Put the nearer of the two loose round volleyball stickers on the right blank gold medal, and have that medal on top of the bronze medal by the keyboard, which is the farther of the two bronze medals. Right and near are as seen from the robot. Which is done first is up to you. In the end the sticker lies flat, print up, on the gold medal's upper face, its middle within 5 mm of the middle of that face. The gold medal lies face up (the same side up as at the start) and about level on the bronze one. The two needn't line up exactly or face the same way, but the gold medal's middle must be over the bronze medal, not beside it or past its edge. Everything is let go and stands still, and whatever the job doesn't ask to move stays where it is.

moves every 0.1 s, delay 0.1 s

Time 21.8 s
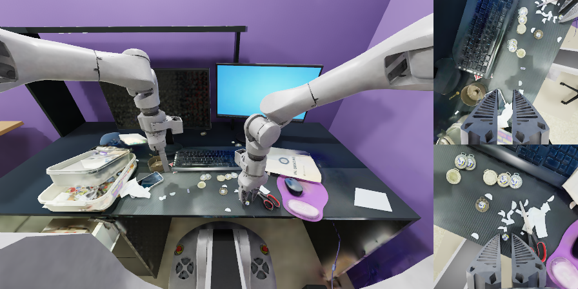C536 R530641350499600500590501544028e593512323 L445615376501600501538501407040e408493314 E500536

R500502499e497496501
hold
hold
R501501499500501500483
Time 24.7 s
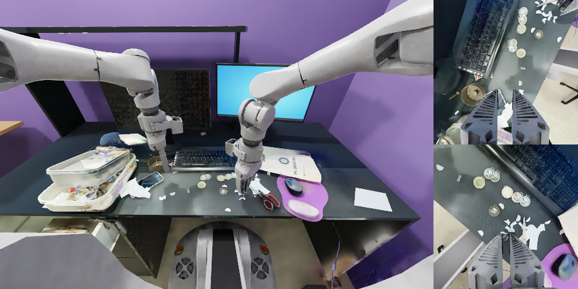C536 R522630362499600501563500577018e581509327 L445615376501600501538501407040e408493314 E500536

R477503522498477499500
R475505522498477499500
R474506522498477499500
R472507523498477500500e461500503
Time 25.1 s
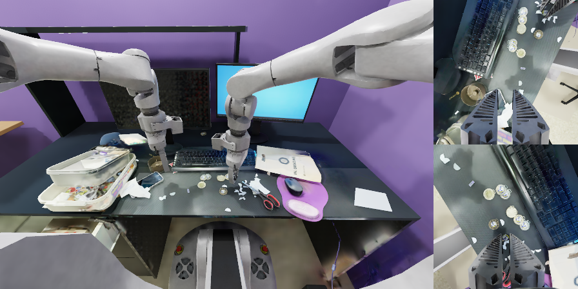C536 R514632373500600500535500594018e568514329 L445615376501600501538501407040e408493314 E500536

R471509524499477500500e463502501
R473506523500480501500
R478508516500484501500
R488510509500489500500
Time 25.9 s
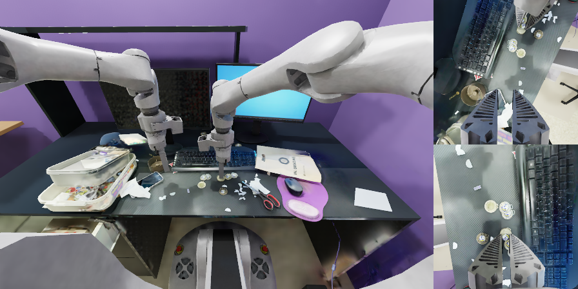C536 R504637383500600499506501600018e555519329 L445615376501600501538501407040e408493314 E500536

R500502498
hold
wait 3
R500503501
R499505502
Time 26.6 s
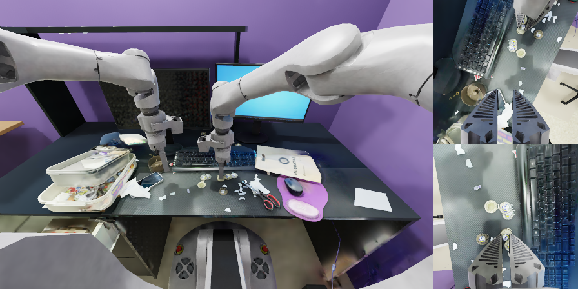C536 R504638383500600499506501600018e554520329 L445615376501600501538501407040e408493314 E500536

R498505501
R498504500
R499503500
hold
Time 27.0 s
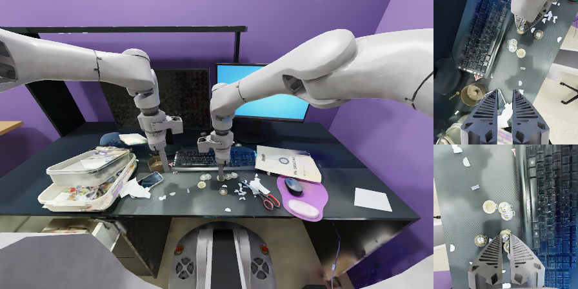C536 R504639383500600499506501600018e554521329 L445615376501600501538501407040e408493314 E500536

R500501499500500500514
R500500499500500500506
hold
hold
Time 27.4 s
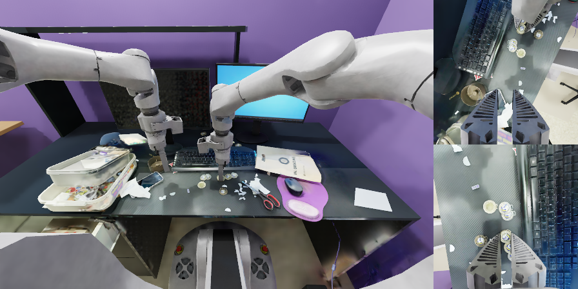C536 R504640383500600499506501600025e554521329 L445615376501600501538501407040e408493314 E500536

hold
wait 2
R501486500
R502472500
R506462500
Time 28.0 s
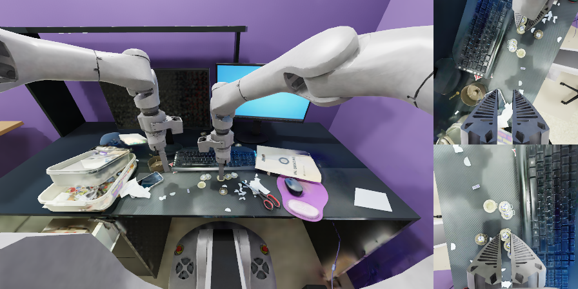C536 R505635383501600499505501600025e555517329 L445615376501600501538501407040e408493314 E500536

R510459499
R510468500
R509478500
R504490498
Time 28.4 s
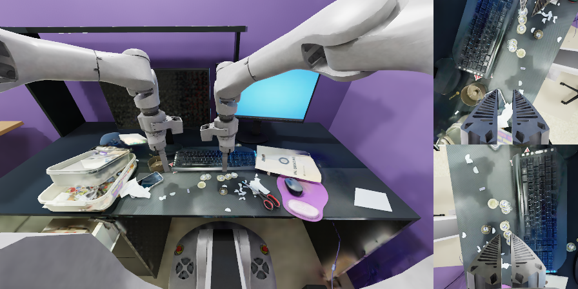C536 R509623383501600500505500600025e559508329 L445615376501600501538501407040e408493314 E500536

R501496498e505501500
R499499498e503504500
R501502498
R500502498
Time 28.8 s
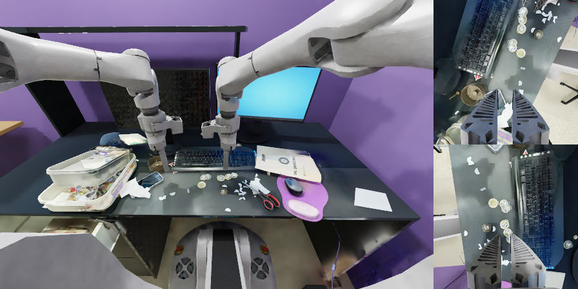C536 R509622383500600500506500600025e561507329 L445615376501600501538501407040e408493314 E500536

hold
hold
hold
hold
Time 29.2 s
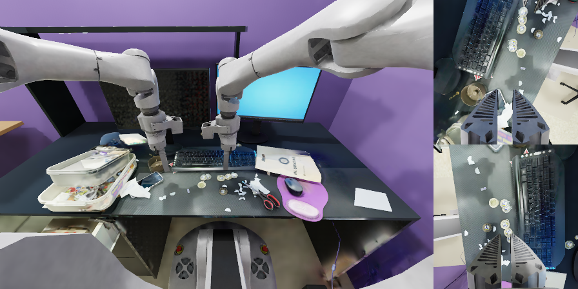C536 R509622383500600499506501600025e561508329 L445615376501600501538501407040e408493314 E500536

hold
hold
hold
hold
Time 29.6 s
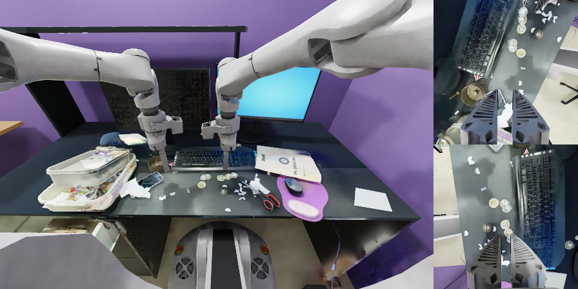C536 R509622383500600499506501600025e561508329 L445615376501600501538501407040e408493314 E500536

hold
hold
hold
hold
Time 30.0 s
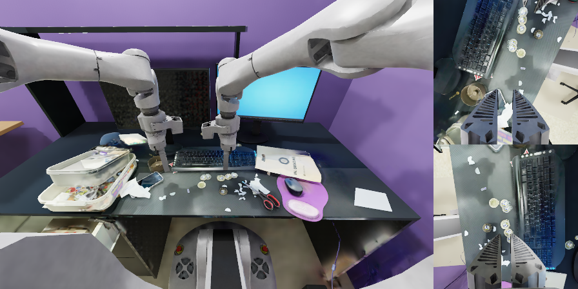C536 R509622383500600499506501600025e561508329 L445615376501600501538501407040e408493314 E500536

hold
hold
hold
hold
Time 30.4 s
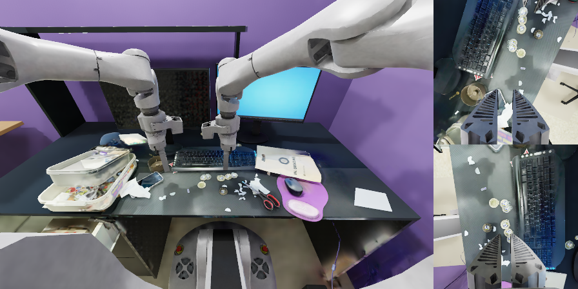C536 R509622383500600499506501600025e561508329 L445615376501600501538501407040e408493314 E500536

done
